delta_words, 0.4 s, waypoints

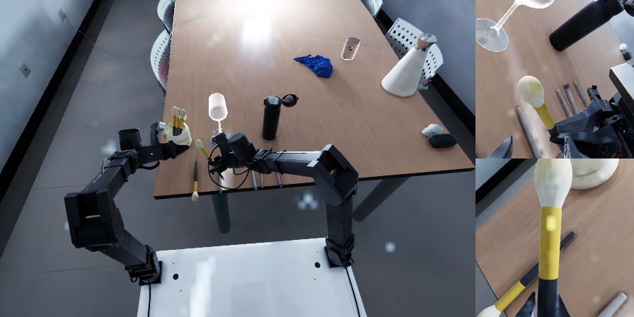R -107 783 528, -75 58 33, 59 34 73, 12. L -209 711 542, 76 40 52, 62 -68 -40, 35. Camera 881, -1 82 57, 100 2 0

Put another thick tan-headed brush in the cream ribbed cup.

R left 4 up 25 away 4 tipaway 5 ccw 7 tipleft 7 close 12 L right 20 down 5 near 5 tipnear 2 cw 1 tipright 7 open 4
